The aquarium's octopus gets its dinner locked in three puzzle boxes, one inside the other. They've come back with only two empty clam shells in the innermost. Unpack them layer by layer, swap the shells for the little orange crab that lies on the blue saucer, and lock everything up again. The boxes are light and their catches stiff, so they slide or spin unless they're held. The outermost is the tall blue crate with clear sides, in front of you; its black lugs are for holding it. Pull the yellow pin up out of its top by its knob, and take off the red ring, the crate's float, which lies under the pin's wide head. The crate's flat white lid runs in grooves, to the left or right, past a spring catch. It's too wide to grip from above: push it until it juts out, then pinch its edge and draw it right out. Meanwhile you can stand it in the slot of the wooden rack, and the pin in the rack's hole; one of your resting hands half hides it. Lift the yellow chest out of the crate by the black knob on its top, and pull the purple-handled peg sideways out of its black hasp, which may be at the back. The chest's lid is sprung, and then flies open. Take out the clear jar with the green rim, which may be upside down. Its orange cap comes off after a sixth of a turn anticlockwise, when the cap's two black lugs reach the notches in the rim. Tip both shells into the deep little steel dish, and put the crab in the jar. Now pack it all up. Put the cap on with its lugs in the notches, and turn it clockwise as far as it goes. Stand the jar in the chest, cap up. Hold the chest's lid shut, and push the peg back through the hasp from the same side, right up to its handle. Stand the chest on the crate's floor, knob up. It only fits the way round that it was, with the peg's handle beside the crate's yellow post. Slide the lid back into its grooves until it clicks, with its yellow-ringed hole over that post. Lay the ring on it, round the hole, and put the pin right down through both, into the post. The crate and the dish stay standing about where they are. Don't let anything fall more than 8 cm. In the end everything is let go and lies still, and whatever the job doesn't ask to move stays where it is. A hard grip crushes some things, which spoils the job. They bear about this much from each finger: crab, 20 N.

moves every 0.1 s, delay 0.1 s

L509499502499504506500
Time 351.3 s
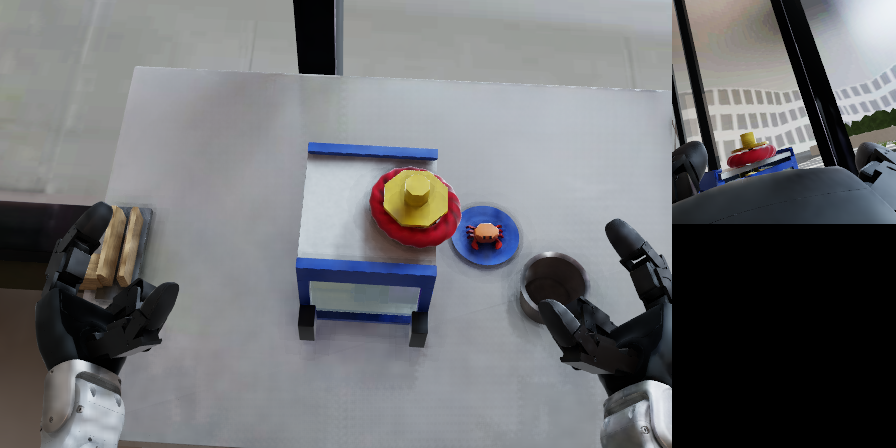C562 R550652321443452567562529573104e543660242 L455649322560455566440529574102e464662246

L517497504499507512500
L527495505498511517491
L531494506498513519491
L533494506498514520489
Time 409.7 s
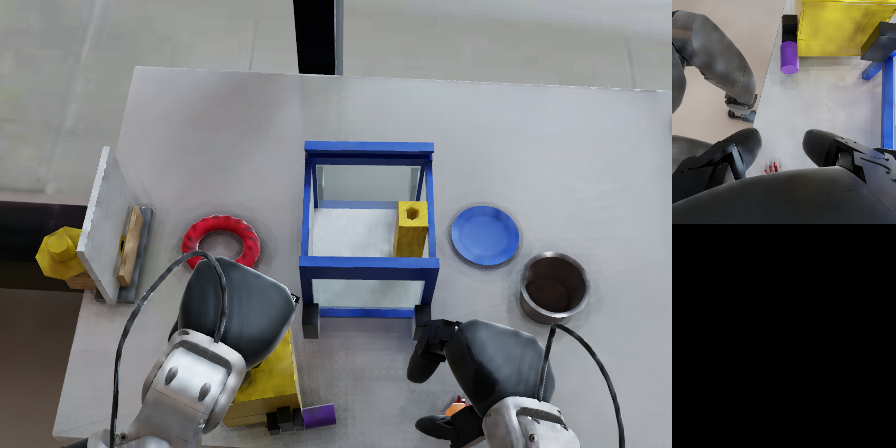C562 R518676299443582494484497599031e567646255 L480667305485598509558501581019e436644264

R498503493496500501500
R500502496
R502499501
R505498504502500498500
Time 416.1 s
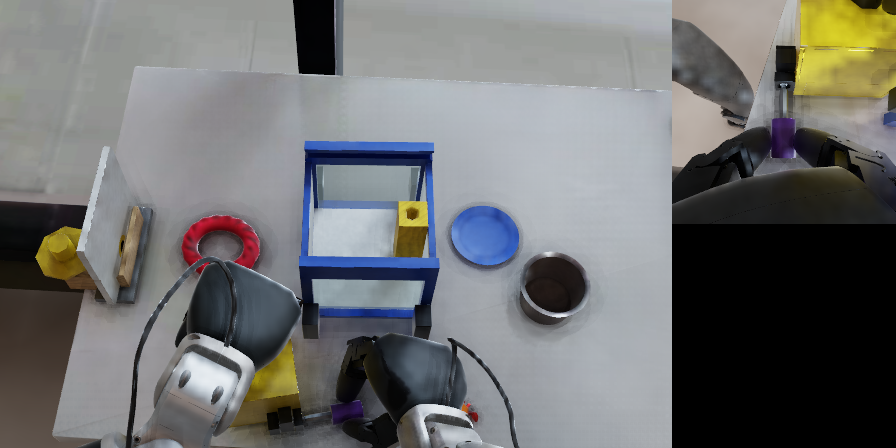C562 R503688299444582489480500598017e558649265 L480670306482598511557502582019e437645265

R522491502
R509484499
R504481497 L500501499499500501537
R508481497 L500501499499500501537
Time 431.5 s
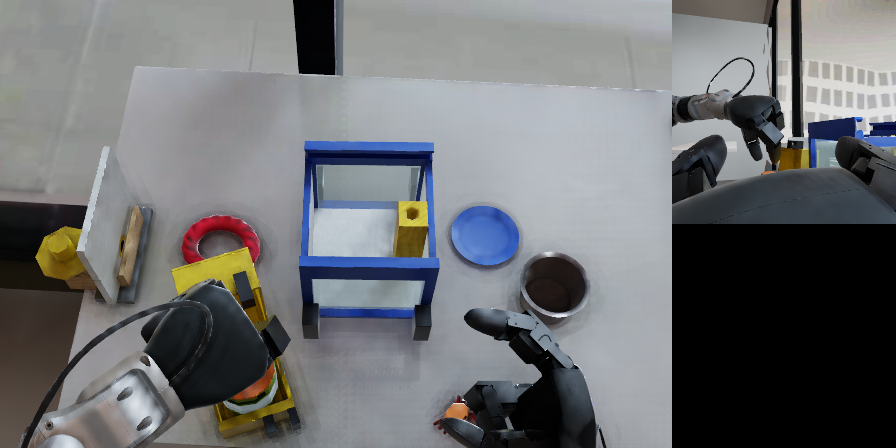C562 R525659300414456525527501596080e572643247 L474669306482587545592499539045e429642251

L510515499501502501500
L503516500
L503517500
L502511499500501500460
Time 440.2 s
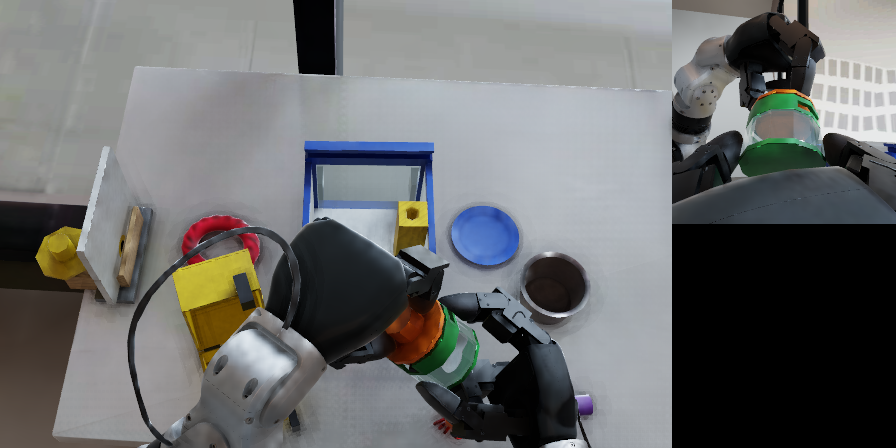C562 R518650301412458522524500597057e574640250 L510642303537590524568456559025e458654268

L495494500
L496497499
L496496499
L495495500
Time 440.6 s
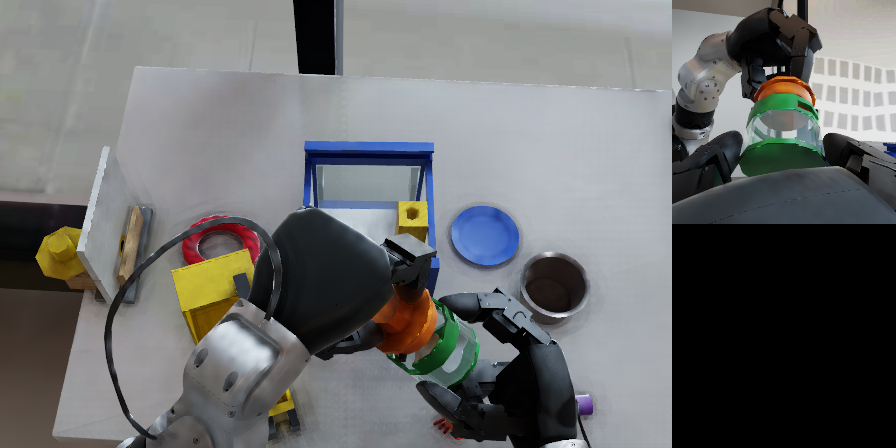C562 R518650301412458522525500597057e574640250 L508639304538589525567455558025e457653269

L495495500
L494496500501501502490
L496498499
hold
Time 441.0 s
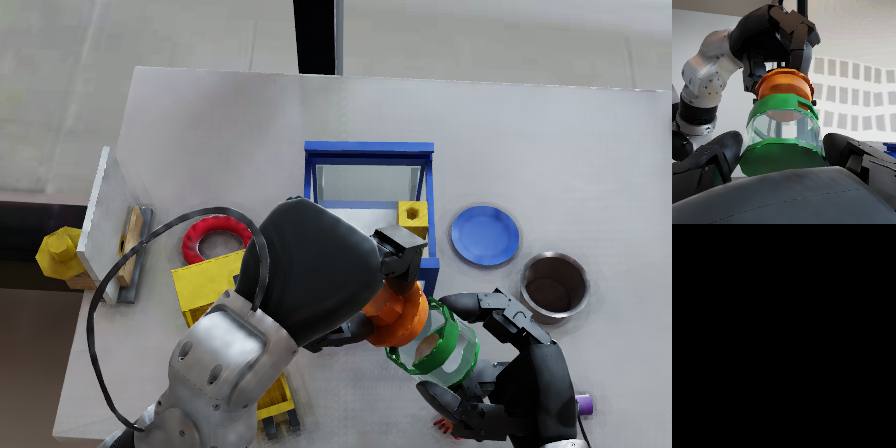C562 R518650301412458522525500597057e574640250 L507637304538589525568455558025e456652270

L500502499
L500502499
L500502499
L500502499
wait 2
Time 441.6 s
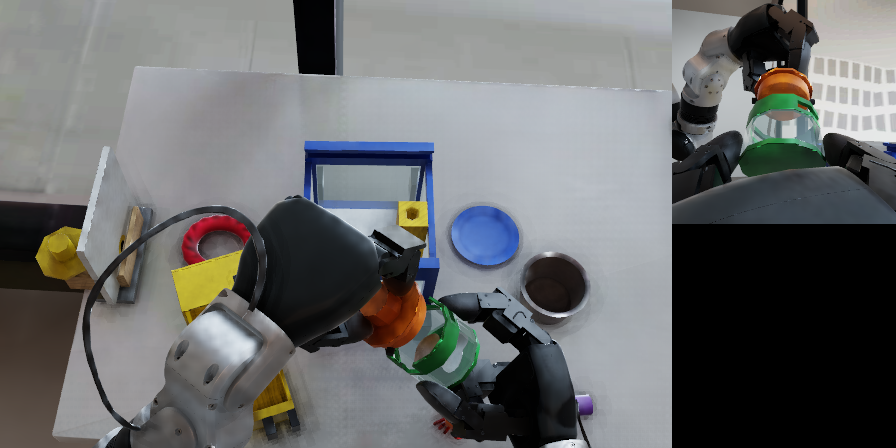C562 R518650301412458522525500597057e574640250 L506637304538589525569455557025e455652270

hold
hold
hold
hold
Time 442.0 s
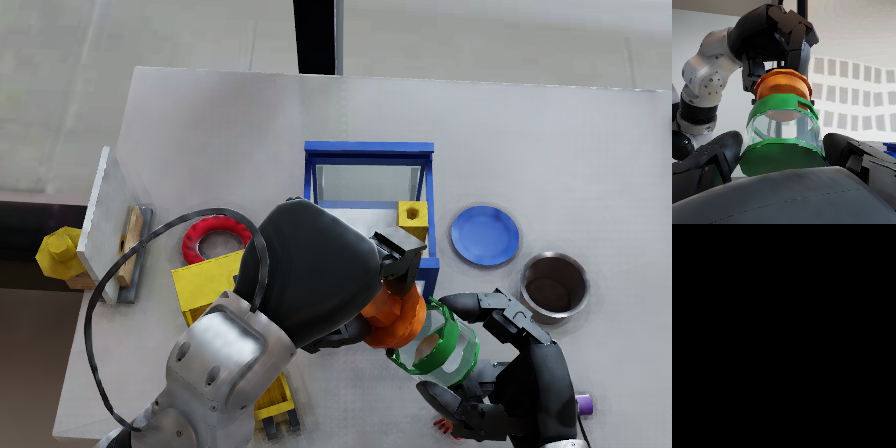C562 R518650301412458522525500597057e574640250 L506637304537589525569455557025e455652270

L492496501
L484491502500500502490
R513506506498501497490 L478498501501500504490
R525511512495502493490 L477506500502501506490
R525510513495502494490 L483508499502501505490
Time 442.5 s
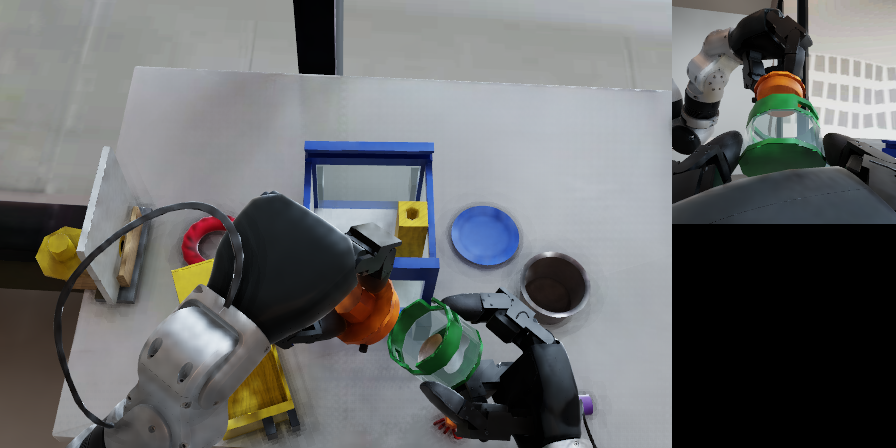C562 R520652302411460523525501597057e574639250 L500637304532591526571459557025e450651269

R526510514495502494490 L481511499503501506490
R529512515494502492490 L476517498503501508490
R535514518494502490490 L471522497503501510490
R535514518493502490490 L472520497505502510490
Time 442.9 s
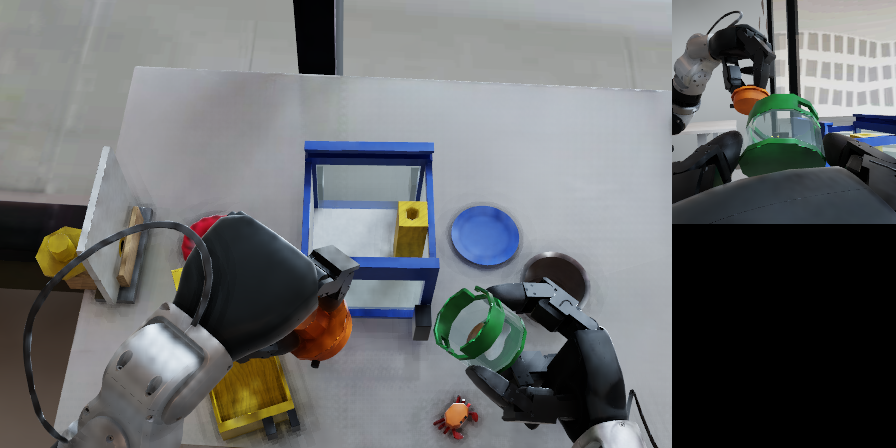C562 R531657308408472527527506596057e577634251 L490645303520594527576467557025e441650261

R536515519493503490490 L472520498505502510490
R536515518493503491490 L472520499505502510490e483494473
R537515519493503491490 L471521499504501510490e486494474
R539514519493503490490 L470522500505501511490
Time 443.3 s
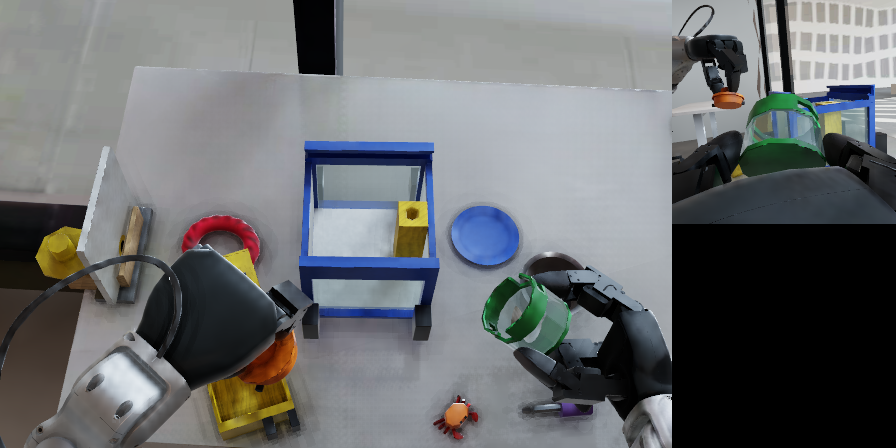C562 R541662313406483530529510595057e578632252 L482653302509595530581475554025e434648252

R540513519494503489490 L469521501506500512490
R539513518494504490490 L469522501506500512490
R538512518494504490490 L468522501506500512490
R535512517494504491490 L468522501505500512490
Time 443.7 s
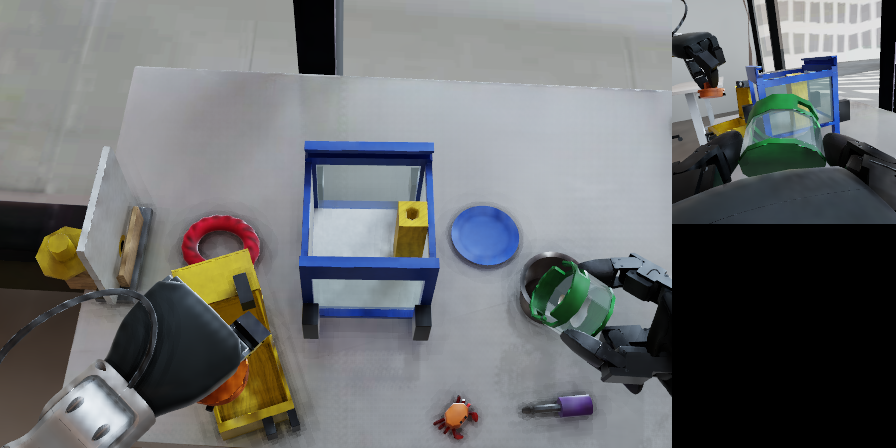C562 R553667318405497532532514594057e578631255 L471662300496594534584485552025e430644243

R532510515495503492490 L467522501505500512490
R528508512496503493490 L468522501505500511490
R524506509496503494490 L470519501505499510490
R516503505498502496490 L475517501504499509490
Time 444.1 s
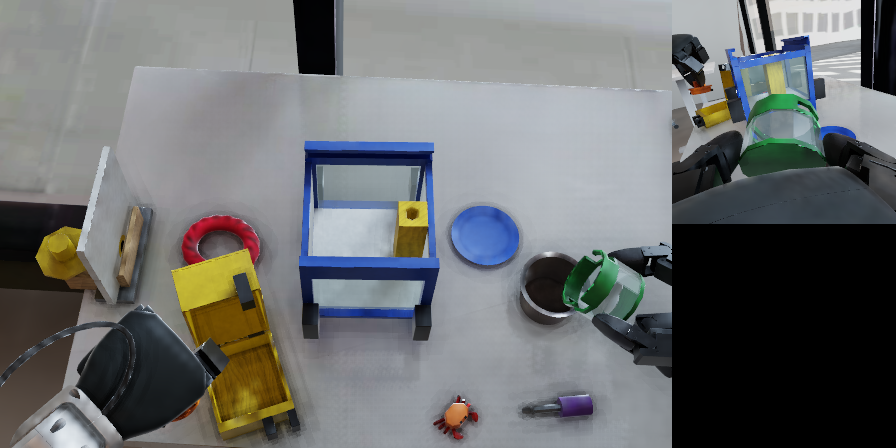C562 R561671323406506534535517592057e576633259 L461671299483591538586495550025e428641238

R509501503499501497490 L479514501503499507490
R505498502 L483512501502500506490
R504498502 L489512500501500504490
R504497502 L494511500
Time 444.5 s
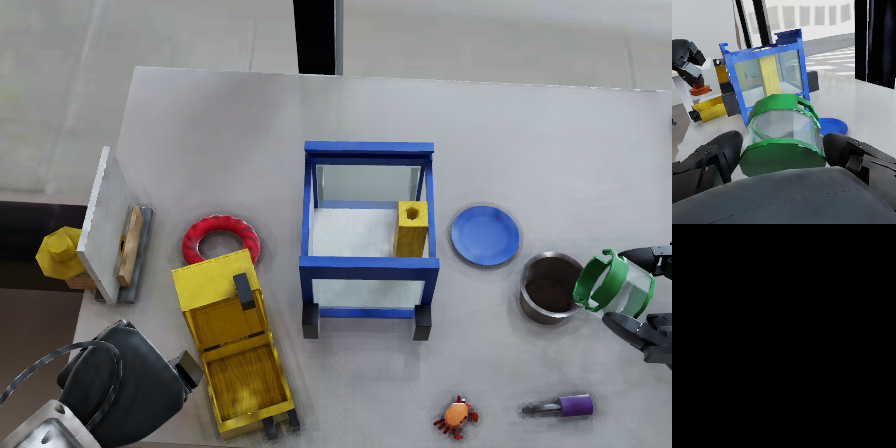C562 R563672324407508535536518592057e575633260 L454676299476588541587501550025e428640236

R505497502 L496510500
R503498502 L496509500
R503498501 L497508501
R502499501 L497507501
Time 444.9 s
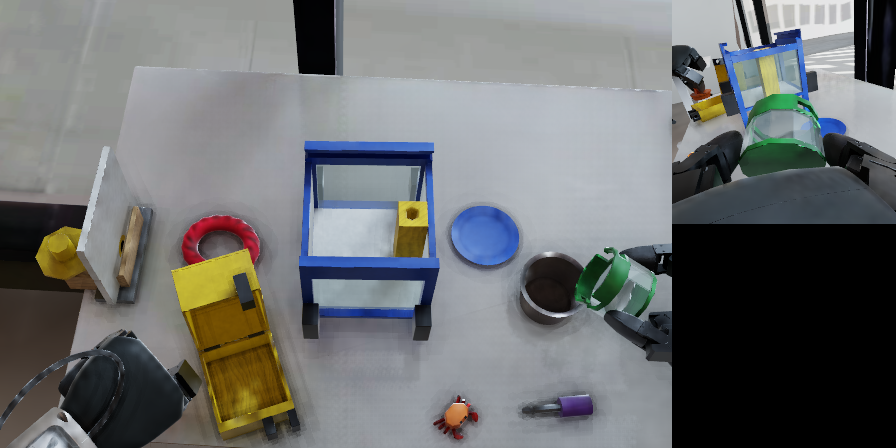C562 R564672324407509535536517592057e575633260 L454680299474587541587502549025e428641236

L497507501
L497504501
L498501502
L498499502
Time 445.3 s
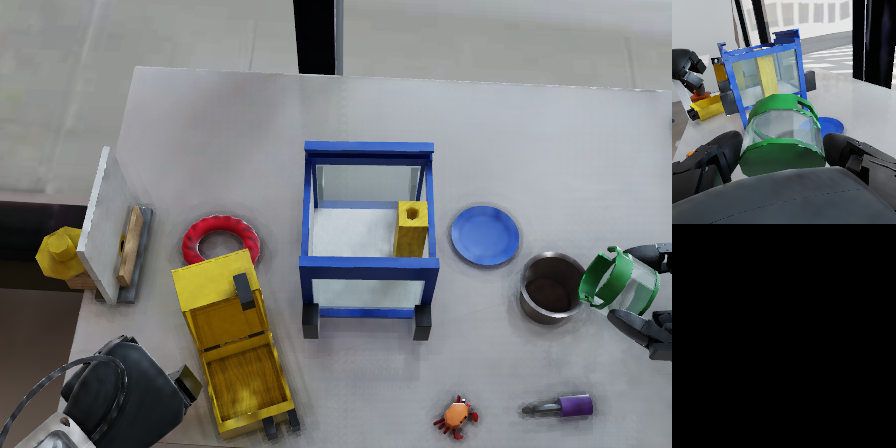C562 R564672324407510535536517592057e575633260 L453683299474587541587502549025e429642236

L498499501
hold
hold
hold
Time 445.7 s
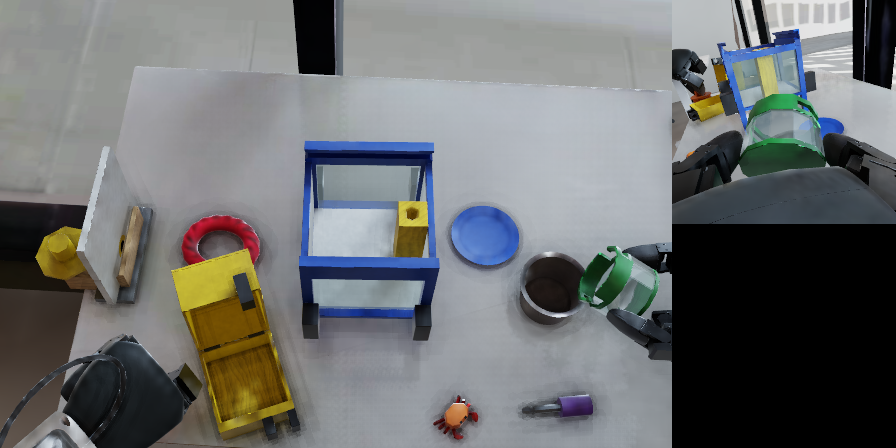C562 R564672324407509535536517592057e575633260 L453683299474587542587502549025e429642236

hold
hold
hold
hold
hold
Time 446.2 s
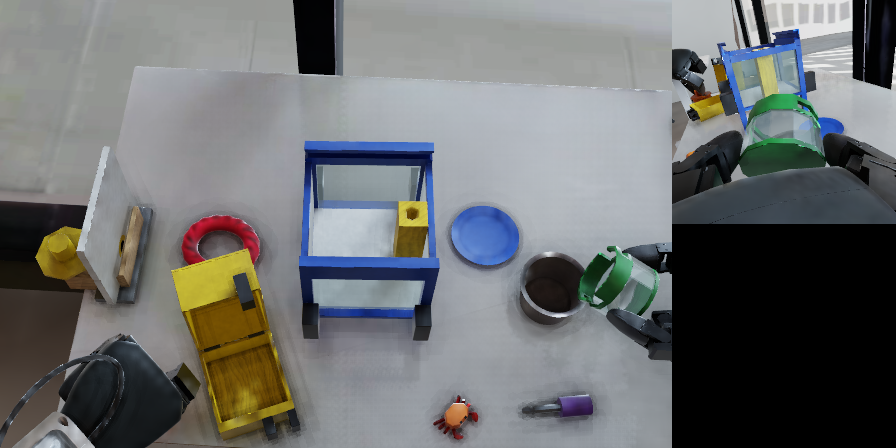C562 R564672324407509535536517592057e576632260 L453682299474587542587502550025e429643236

R498500501497500495490 L499504504
R497499501495500489490 L498509508
R494500501492500485490 L499509506500500500531
R492502500491499484490 L501507500500501501531
R492503500490499484490 L502502499500501501524
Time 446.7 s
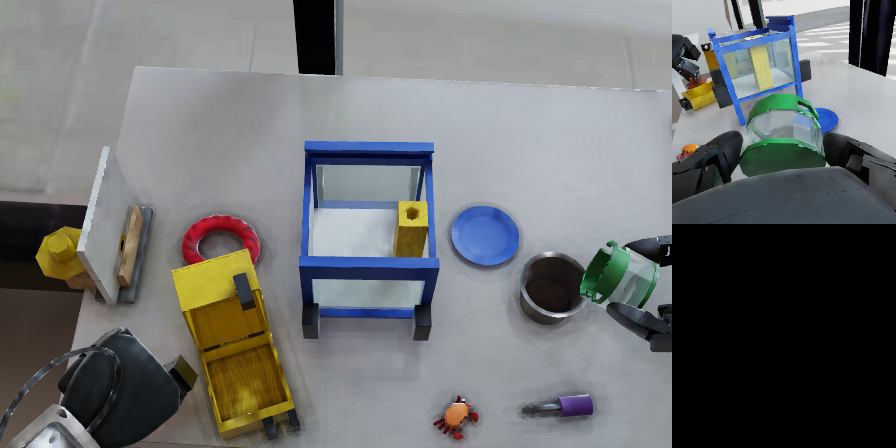C562 R564671326410526535540516590057e577627261 L452684301474587542586501551033e429643237

R493503499490500483490 L502501499500501501516
R493503500490500482490 L502501499499501500511
R493503499490500482490 L502501499500500500508
R493502500490500482490 L502501499500500500507
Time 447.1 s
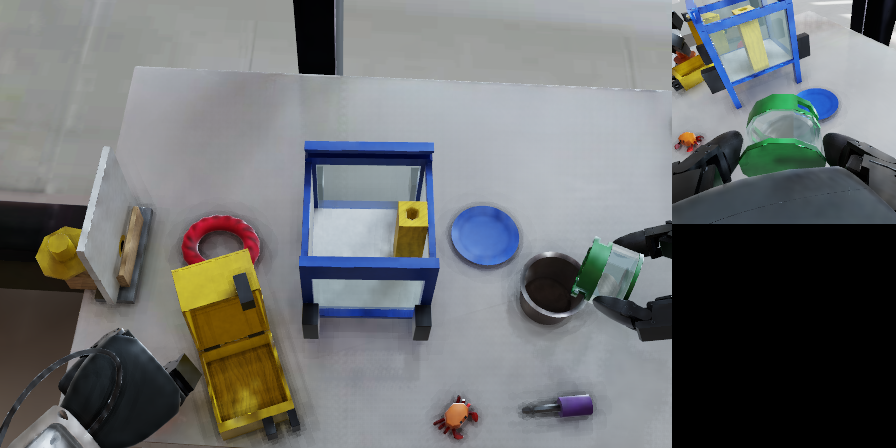C562 R561670327417545532543517589057e578622262 L452684301474587542586501551043e429643237

R494501499490500482490 L501501500500500501506
R494500500490500482490 L502488499499501501505
R495500499490500482490 L504474499499502500505
R495501500490500481490 L514470499499507499500
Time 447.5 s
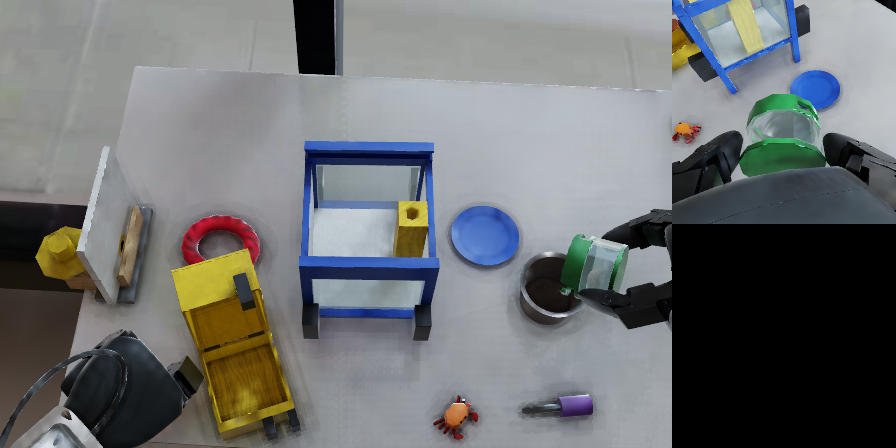C562 R559669328428565526546517587057e577619266 L452683301473587541587503550044e429643238

R493502500490500481490 L522475498499511498500
R494501501490500482490 L532487495498516499500
R495501500491501482490 L538496493496519499500
R498501499494501487490 L529502492496514500500
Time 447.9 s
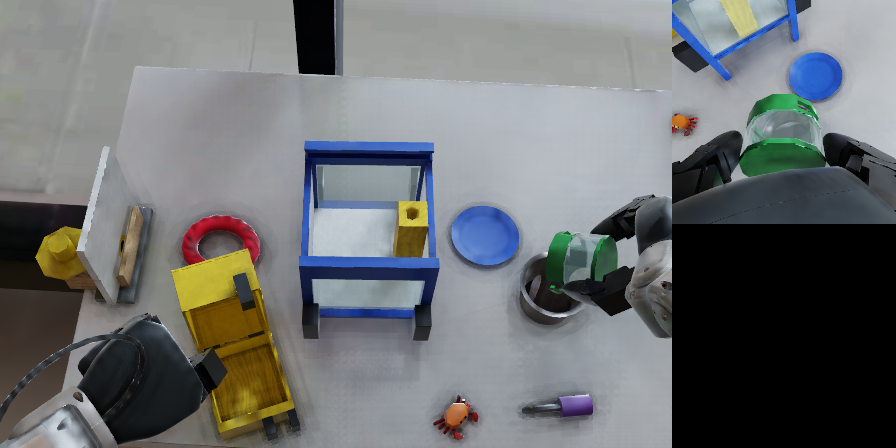C562 R555669329444581518549515586057e573617272 L460675301480587545593503537044e427641241

R499501499495501490490 L529504491496514500500
R498500500495500491490 L534504491496517500500
R497499501496500493490 L528503494497514500500
R501500500498501496490 L528504493496515500496
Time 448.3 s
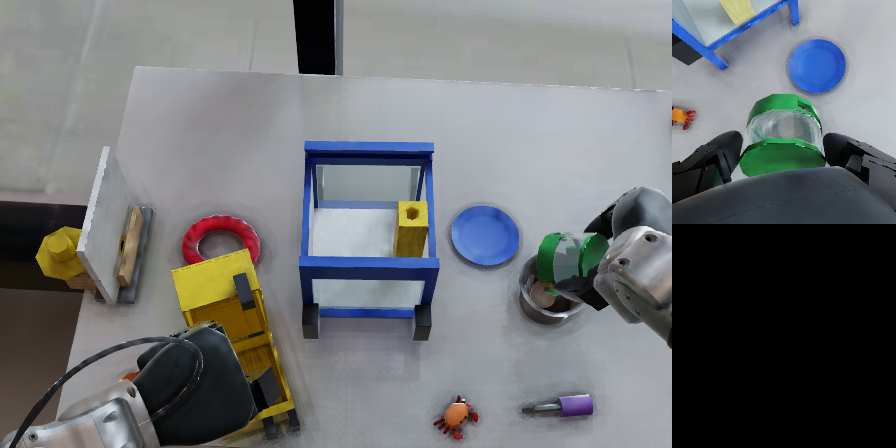C562 R554669329454588512550514585057e570617276 L472675299489589545598503518044e429643247

L532505493495516501500
L527504495496514501500
L528505493495514501500
L533505493495516500500
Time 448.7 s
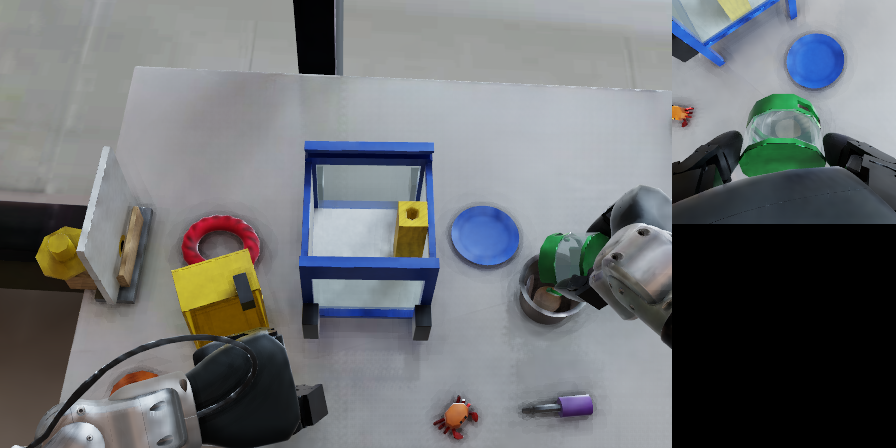C562 R554669329457589512551514585057e570617277 L482676298495590544600505500044e433646254

L531503494496514500500
L530505495495514501500
L534504497495516500500
L532503497495515500500
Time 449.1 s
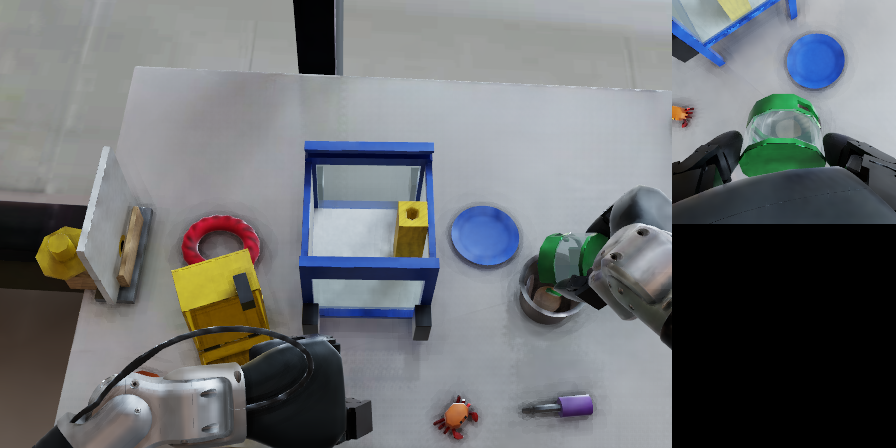C562 R554669329457589512551514585057e570617277 L493676297503591541598505482044e439648262

R502499499502500505490 L532505497495515501500
R504499498504500509490 L536504498495515500500
R504498498505499511490 L535503499496515500500
R502497498507498513490 L533504500496515501500
